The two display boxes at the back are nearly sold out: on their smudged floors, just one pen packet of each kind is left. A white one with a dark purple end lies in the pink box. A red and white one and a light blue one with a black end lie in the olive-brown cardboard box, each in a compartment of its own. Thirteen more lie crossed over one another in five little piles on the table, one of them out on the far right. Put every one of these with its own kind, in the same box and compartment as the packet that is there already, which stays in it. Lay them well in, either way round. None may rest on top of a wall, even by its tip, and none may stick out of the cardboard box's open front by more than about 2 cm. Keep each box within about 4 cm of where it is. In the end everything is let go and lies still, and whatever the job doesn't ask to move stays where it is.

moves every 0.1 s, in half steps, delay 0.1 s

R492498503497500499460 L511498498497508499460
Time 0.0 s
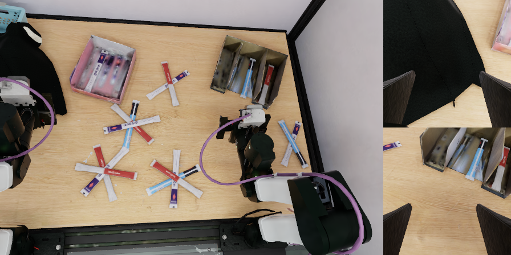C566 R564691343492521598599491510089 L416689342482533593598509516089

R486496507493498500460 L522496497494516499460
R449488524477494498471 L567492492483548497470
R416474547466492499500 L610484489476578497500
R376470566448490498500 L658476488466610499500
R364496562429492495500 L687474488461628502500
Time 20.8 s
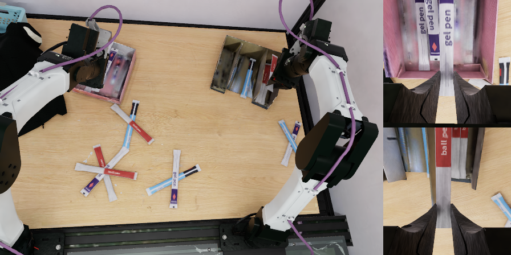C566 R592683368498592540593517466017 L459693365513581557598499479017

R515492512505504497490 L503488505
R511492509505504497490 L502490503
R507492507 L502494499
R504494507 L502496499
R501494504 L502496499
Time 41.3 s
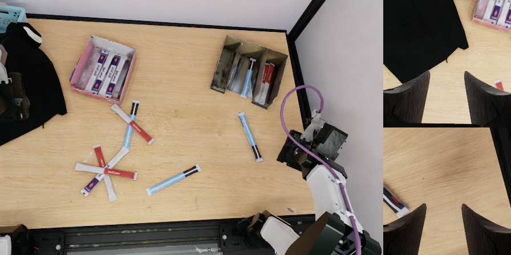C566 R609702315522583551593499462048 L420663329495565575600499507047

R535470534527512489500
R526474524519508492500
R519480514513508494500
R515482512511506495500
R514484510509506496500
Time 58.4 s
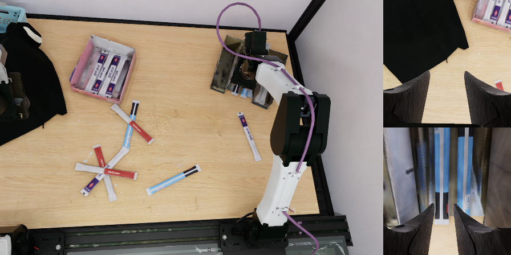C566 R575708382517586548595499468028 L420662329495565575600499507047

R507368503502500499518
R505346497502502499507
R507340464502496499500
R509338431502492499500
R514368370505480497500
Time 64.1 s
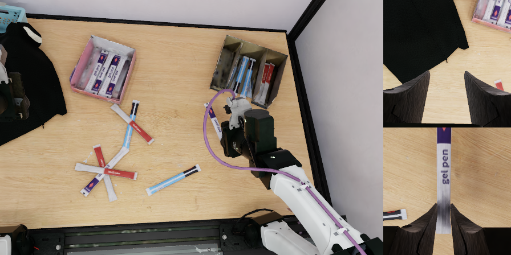C566 R551693323476576561594503534017 L420662329495565575600499507047

R369478542509554496490
R373466551517550501490
R376458556524546503490
R416474551522540504490
R450492543521532503490
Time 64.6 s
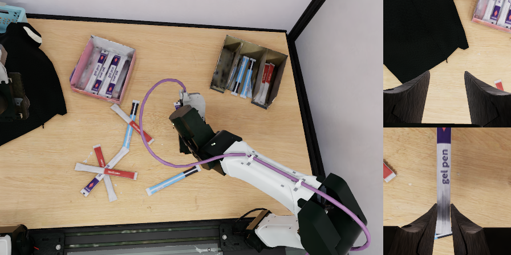C566 R524695323489580559598499519017 L420662329495565575600499507047

R483506536518526502490
R493508536520518501490
R491500537521514503490
R490500536521510503490
R491494533519508504490
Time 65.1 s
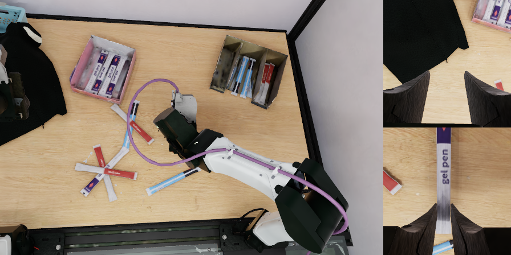C566 R521700324495580560599498510017 L420662329495565575600499507047

R490486531519508504490
R490482531519508504490
R490480531519508504490
R490480531518506502490
R491480530518506502490
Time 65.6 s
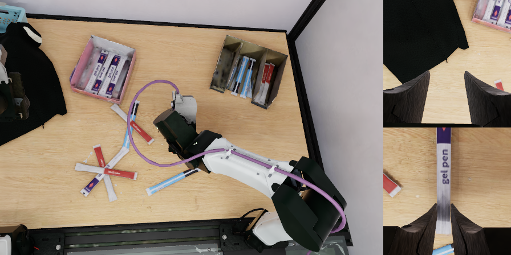C566 R520701325495579561600499509017 L420662329495565575600499507047

R493482526517506501490
R494486521513504501490
R497490514509504499490
R498494508
R499496503
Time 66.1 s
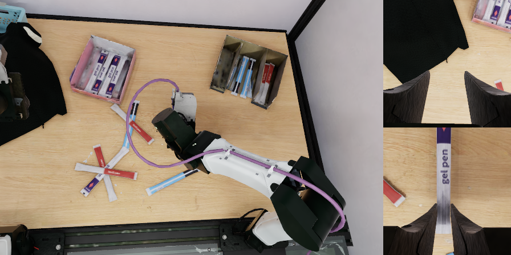C566 R520699328496574567600499507017 L420662329495565575600499507047

R498496501
R496496501
R496496501
R496496501
R497496499
R497496499
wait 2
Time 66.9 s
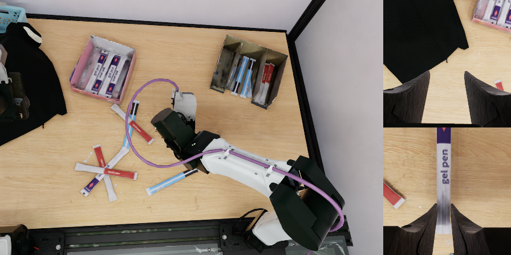C566 R520699328497574567600499506017 L420662329495565575600499507047

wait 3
R502516496
R502530496
R502548496
R502564496497498499490
R504564495
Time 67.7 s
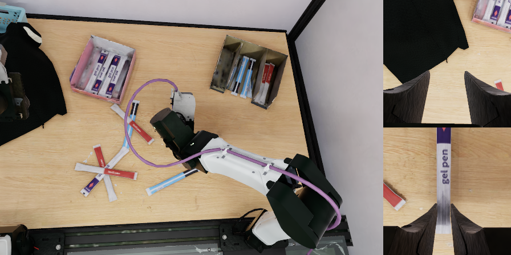C566 R519701329497574567600498506017 L420662329495565575600499507047

R504552495
R499532498
R499518498
R501516497499498503515
R504516495498498501515
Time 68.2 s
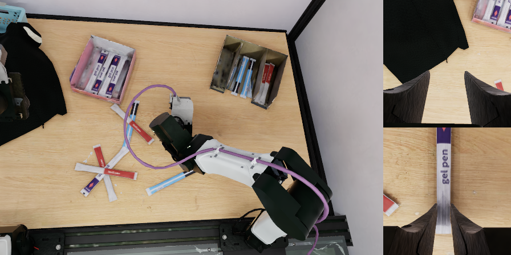C566 R519707329497574567600498506017 L420662329495565575600499507047

R506518494498498501513
R507518493
R502508489497494499500
R495492489496488501500
R469448475496466501514
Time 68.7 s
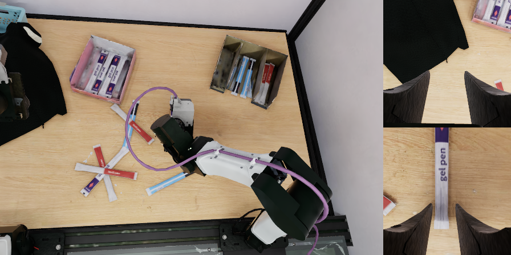C566 R519709328497574567600499507031 L420662329495565575600499507047

R446410459493442500514
R418384439493416500514
R396374428493396500500
R388410416492384496500
R397454403489378488500
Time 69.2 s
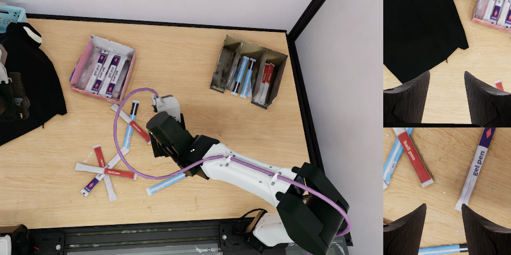C566 R509697322476576561593501536048 L420662329495565575600499507047

R404496396489376483500
R402518397490376485500
R408548405491384487500
R415568413493392490500
R438560436497418495500
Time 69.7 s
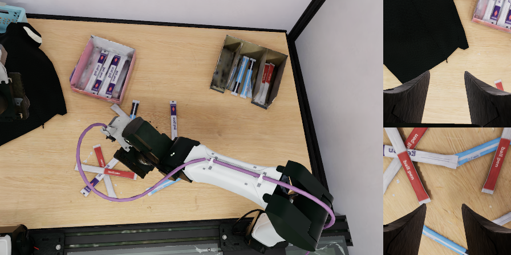C566 R489698305450583525543500590048 L420662329495565575600499507047

R451542458499442503500
R460514483502466511500
R462500497504478514500
R470500498503486512500
R478506496501488509500
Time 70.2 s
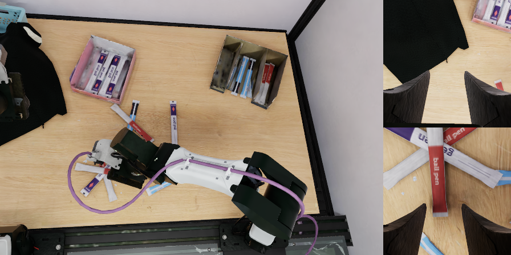C566 R485708298449585509518500598048 L420662329495565575600499507047

R484506494498490508500
R487506492497492507500
R491504489498492504500
R493502490498492504500
R493502490498494504500
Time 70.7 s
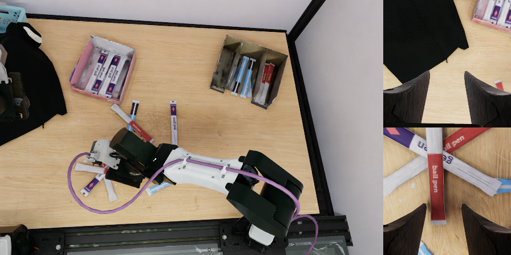C566 R483709299446584509516499599048 L420662329495565575600499507047

R495500489498494504500
R495500489498494504500
R496500491497494502500
R496498493498494501500
R498498497
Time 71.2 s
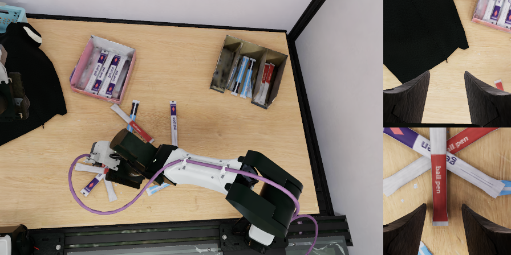C566 R482710298445583508514500599048 L420662329495565575600499507047

hold
hold
hold
hold
R499500498500502500485
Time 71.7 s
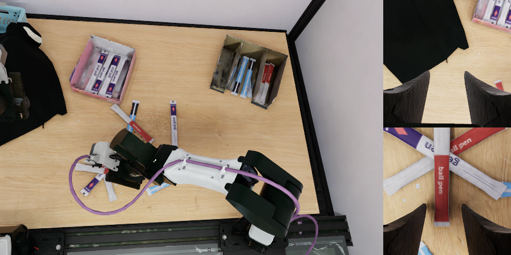C566 R482710298445583507513501599048 L420662329495565575600499507047

R498500494500502500485
R498500494500502500464
R501502497500502500474
R501500502500502500483 L506496494500502500500
R502500503500504500493 L512490489500506500500
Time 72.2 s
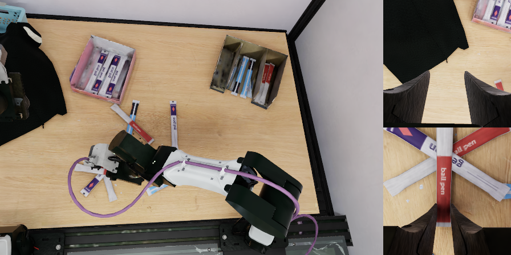C566 R482710297445583506511501599017 L420662329495565575600499507047

R502490503500504500493 L537502466497518499500
R502480503500504500493 L563514443496530501500
R516444513500510500490 L595550415493544500500
R529408522499516498490 L615592394487556499500
R568372551496536498490 L621626386484560501500
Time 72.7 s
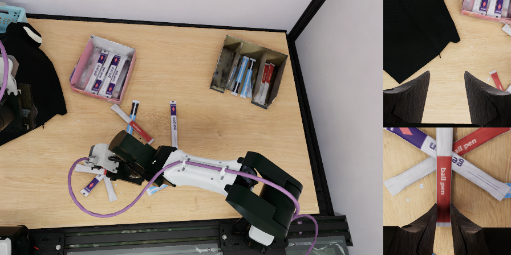C566 R483709296446584505512501599017 L428665322503565576600501495047

R599344583497554502490 L619634389484560501500
R637340608496570501490 L618628399489560502500
R661354611492578496490 L616620408496558501500
R670382603489580491490 L605612420497550499500
R673406593485580488490 L595608429499542498500
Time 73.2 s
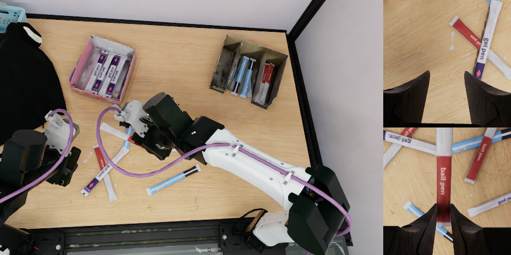C566 R501683314447582522543504590017 L451692298531574559589500454047

R677442588483580489490 L565580461502524496500
R679466587483580492490 L542558484506510494500
R678480586485580496490 L522534507508498494500
R672482587487578499490 L513522513510496493500
R663482593490578499490 L509520511507496496500
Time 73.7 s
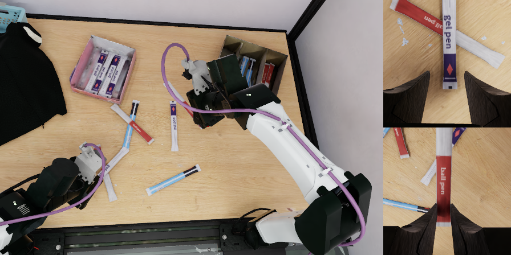C566 R530676332463586534578509562017 L461706288539576551579500439047

R661488597490578499490 L504520507504498495500
R663496596488578501490 L504518502
R665498592487578502490 L503516501
R667494591488580503490 L503512498
R664492590491580504490 L502508496
